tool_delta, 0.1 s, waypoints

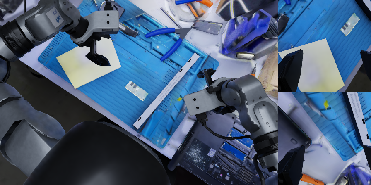R 171 665 109, -18 97 18, -36 -23 90, 79. L -81 641 212, 49 85 -18, 6 -24 -97, 78. Camera 752, 0 99 16, 100 0 0

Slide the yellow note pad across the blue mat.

R475486476485506527501 L494490514507472517501
